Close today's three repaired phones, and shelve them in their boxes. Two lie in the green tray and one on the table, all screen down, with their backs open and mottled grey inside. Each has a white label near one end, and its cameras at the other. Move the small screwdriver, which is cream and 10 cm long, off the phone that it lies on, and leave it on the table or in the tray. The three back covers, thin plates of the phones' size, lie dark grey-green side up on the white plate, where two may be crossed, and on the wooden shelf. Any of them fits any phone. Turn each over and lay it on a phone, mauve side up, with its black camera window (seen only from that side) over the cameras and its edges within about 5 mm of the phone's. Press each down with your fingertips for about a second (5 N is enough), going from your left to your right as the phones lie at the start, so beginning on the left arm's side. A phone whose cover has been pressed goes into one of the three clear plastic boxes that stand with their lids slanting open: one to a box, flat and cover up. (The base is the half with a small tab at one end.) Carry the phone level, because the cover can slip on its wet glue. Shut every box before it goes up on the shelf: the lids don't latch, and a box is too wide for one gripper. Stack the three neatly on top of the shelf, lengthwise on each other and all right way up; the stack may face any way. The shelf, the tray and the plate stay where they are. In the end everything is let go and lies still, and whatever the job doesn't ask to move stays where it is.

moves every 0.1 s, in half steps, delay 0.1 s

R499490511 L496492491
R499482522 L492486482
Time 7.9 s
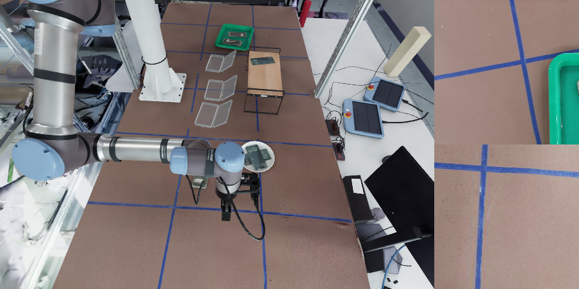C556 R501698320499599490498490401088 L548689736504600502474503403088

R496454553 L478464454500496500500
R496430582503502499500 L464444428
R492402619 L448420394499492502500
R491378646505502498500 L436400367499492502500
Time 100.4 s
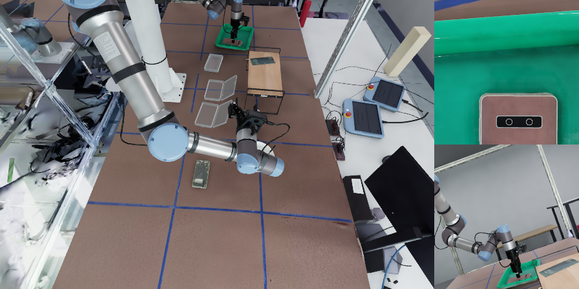C556 R525669428507500600594535493088 L529741665500600500469500405064

L482506504500500500483
L487510502500500500487
L490512501
L493514501
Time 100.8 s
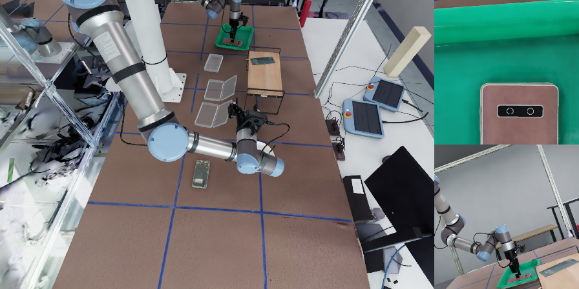C556 R525669428507500600594535493088 L527741665499600500469499405042

L495512502
L497508501
L497506501
L497504501
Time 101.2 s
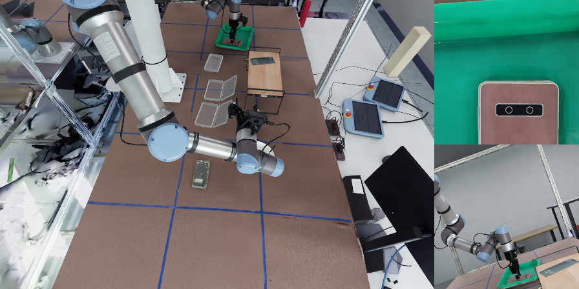C556 R525669428507500600594535493088 L526742665499600499469499405042

hold
hold
L499502502
L499502502
hold
hold
hold
hold
L501502498
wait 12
L500496500
L498492499
L496488500500500500517
L492486502500500500517
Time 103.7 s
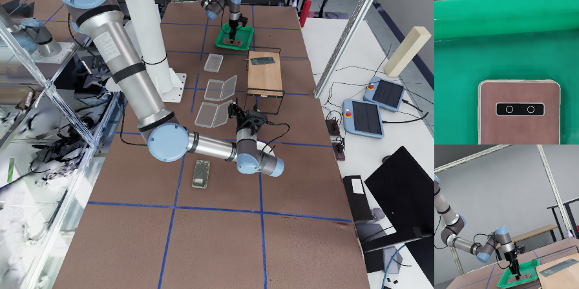C556 R525669428507500600594535493088 L526743665499600500469500405042

L491486504500500500530
L489486503500500500530
L489486503500500500531
L489486503500500500525
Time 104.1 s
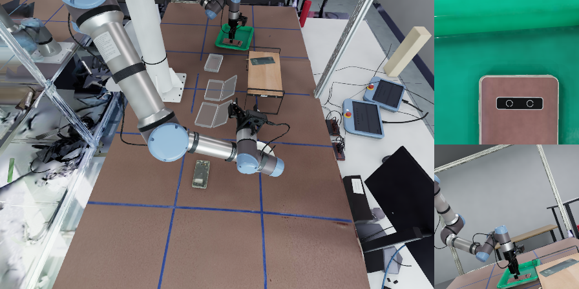C556 R525669428507500600594535493088 L525742666499600500469500405064

L492490502500500500515
L495492502500500500512
L497494501
hold
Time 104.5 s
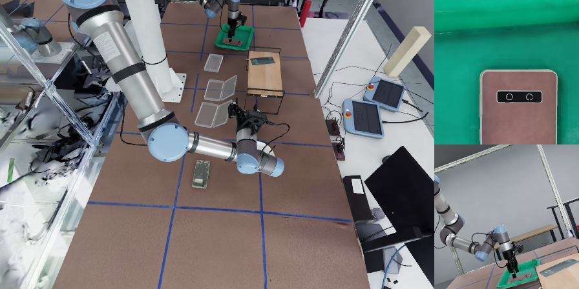C556 R525669428507500600594535493088 L524740666499600500469500405084

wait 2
L508504498
L515512494
L525524491
L534534489
L531534489
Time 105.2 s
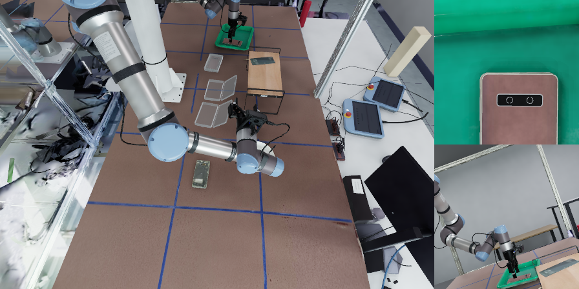C556 R525669428507500600594535493088 L525741666499600500469500405084

L523532492
L515524494
L509516496
L504510497498498499467
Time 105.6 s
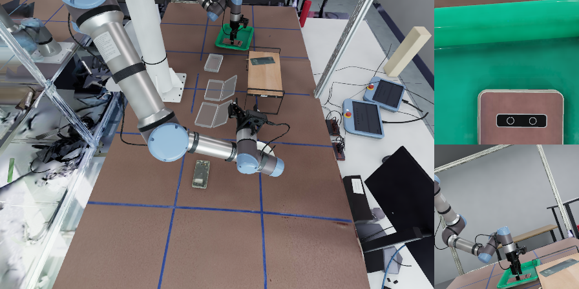C556 R525669428507500600594535493088 L528745665499600500469500405084

L502506496500498500467
L501504498500498500467
hold
L501502498500500500479
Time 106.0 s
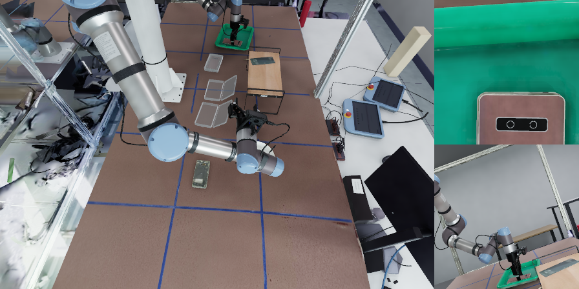C556 R525669428507500600594535493088 L528746665500600500470499405070

L500502500500500500483
L500502500500500500483
L500502500500500500483
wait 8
L500488500
L500476500
L500440500
L500406500
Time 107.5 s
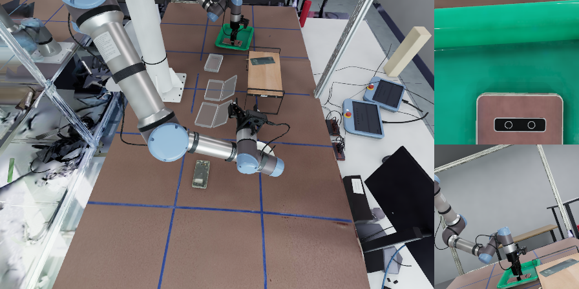C556 R525669428507500600594535493088 L528745665499600500470500405068

L497380496
L497364494500504500490
L490370472500510500490
L484380450500516500490
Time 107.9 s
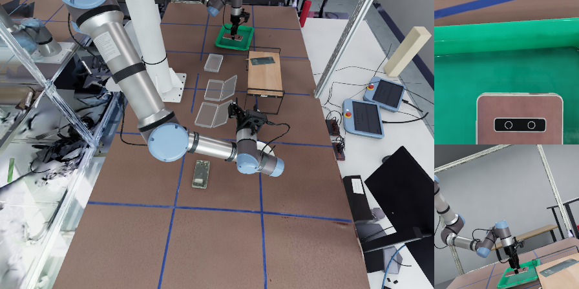C556 R525669428507500600594535493088 L528732664499600500470500405068

L474408413500526500490
L466432383500536500490
L458456352498544499490
L451474327498552499490
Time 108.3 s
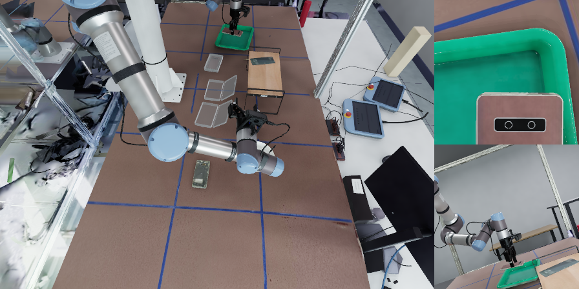C556 R525669428507500600594535493088 L526720655499600500461500408068

L447486314498556499490
L444492303501560498490
L443496300501560498490
L442496297501560498490
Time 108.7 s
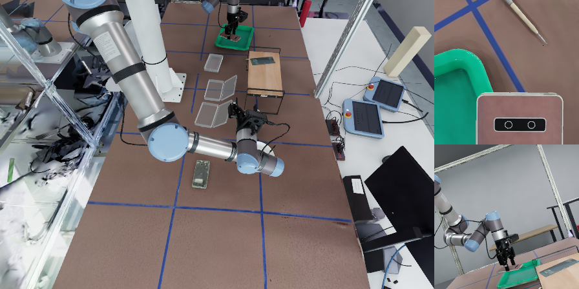C556 R525669428507500600594535493088 L520718634500600500441500419068

L442496297500560500490
L442496297500562500490
L442498297500562500490
L440498296500562500490
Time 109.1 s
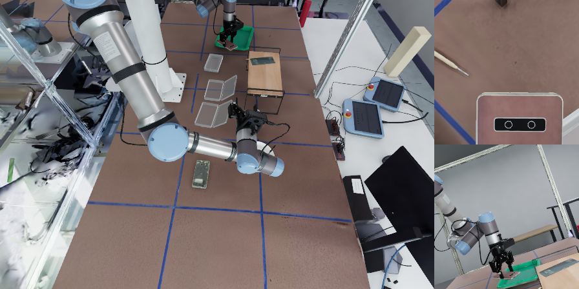C556 R525669428507500600594535493088 L513718610500600500423500436068

L440498296500562500490
L442498297500560500490
L442498297500560500490
L442498297500560500490
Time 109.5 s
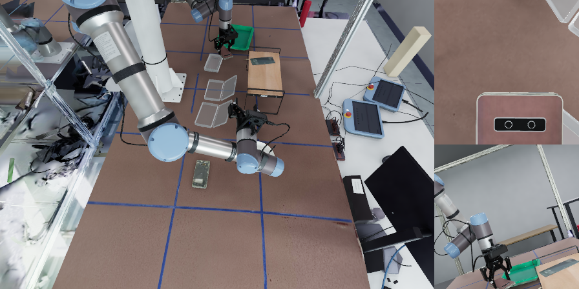C556 R525669428507500600594535493088 L507718585500600500409500458068

L442498297500560500490
L442500297500562500490
L444500298500560500490
L443500300500560500490
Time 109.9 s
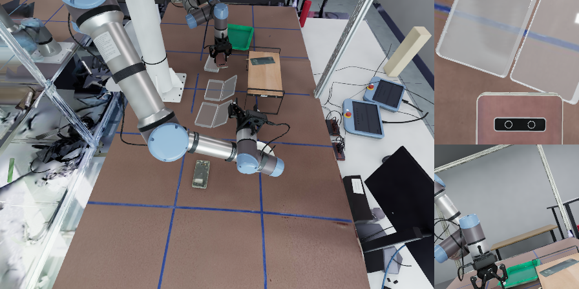C556 R525669428507500600594535493088 L500718561500600500402500482068

L448510316500556500490
L451520332500550500490
L460542364500540500490
L469560394500530500490
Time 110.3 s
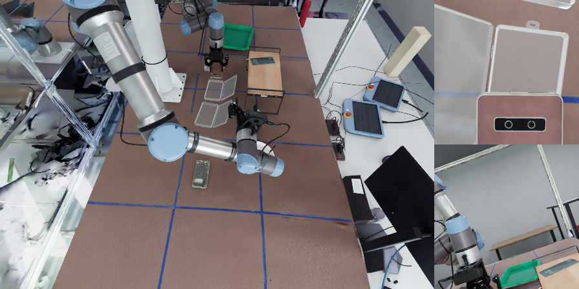C556 R525669428507500600594535493088 L494720538500600500400500505068

L479578425500520500490
L485590448500512500490
L490580467
L494568481
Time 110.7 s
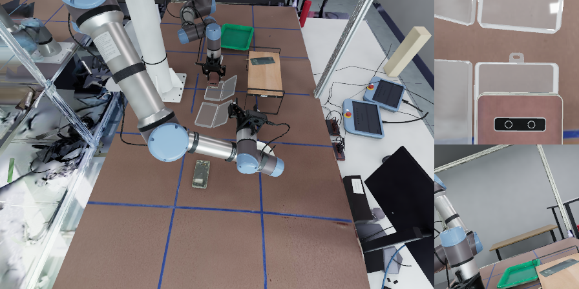C556 R525669428507500600594535493088 L491728528500600500401500515068

L497544489
L499526493
L498514495
L499506497
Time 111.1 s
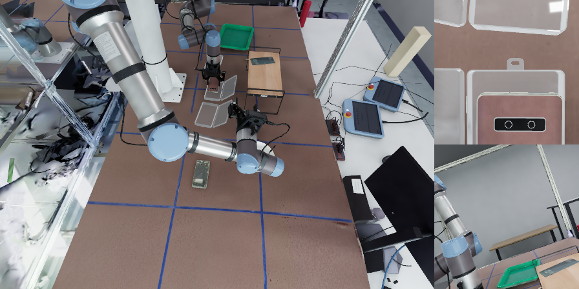C556 R525669428507500600594535493088 L490735527500600501401500516068

hold
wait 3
L499508497
L500514496
L501524494
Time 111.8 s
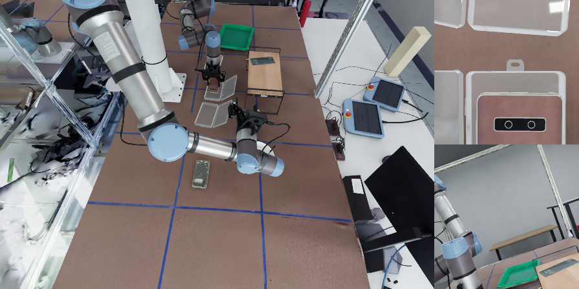C556 R525669428507500600594535493088 L490735526500600500401500516068

L500530491
L501536494
L501538494
L500542496
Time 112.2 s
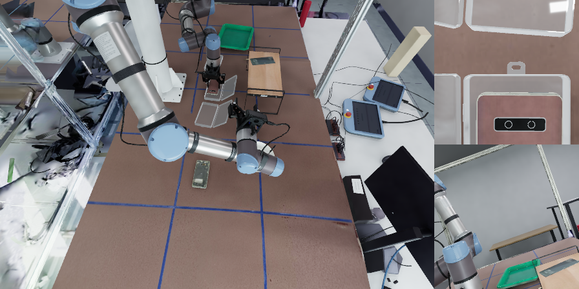C556 R525669428507500600594535493088 L490739525500600500401500516068

L501542498
L501538498
L500532500
L500522500500500500514
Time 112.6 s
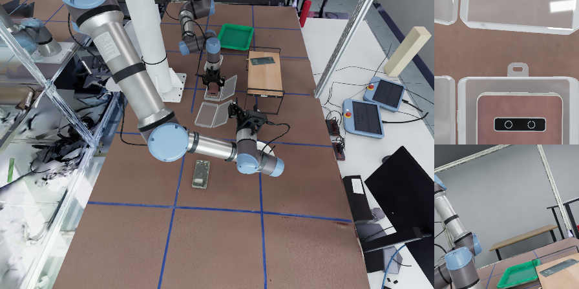C556 R525669428507500600594535493088 L490744525500600500401500516068

L500512500500500500506
L500506500500500500506
L500502500500500500506
hold
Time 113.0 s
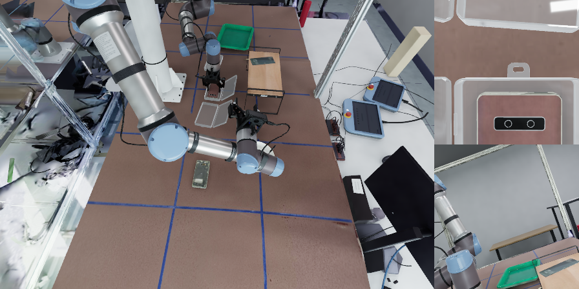C556 R525669428507500600594535493088 L490746525500600500401500516074

hold
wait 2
L500486500
L500472500
L504444500500500500509
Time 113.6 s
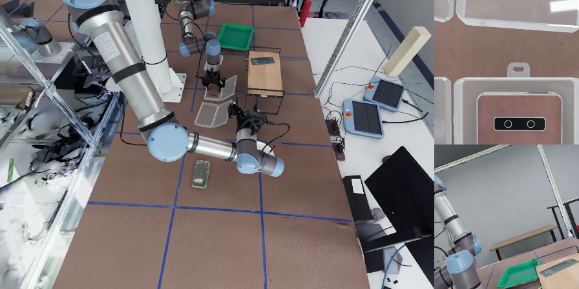C556 R525669428507500600594535493088 L490746525500600500401500516074

L508420498500500500509
L532404499500500500514
L552394501500500500514
L581396501498500499507
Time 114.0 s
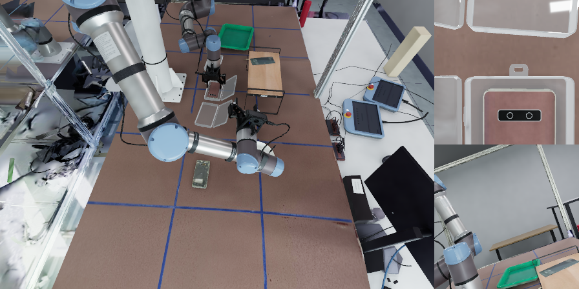C556 R525669428507500600594535493088 L491738525500600501401500516082

L603400499498500499505
L624422495
L640444490
L622488489
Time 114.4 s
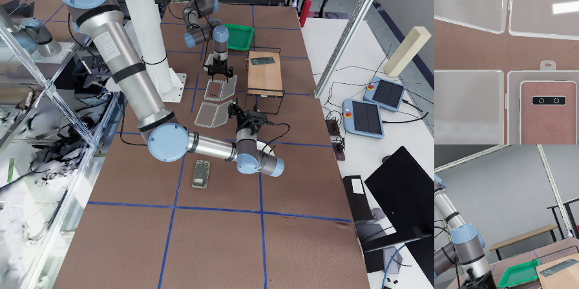C556 R525669428507500600594535493088 L502726524500600500401500516088

L601526491
L566564493
L539592496
L509580500
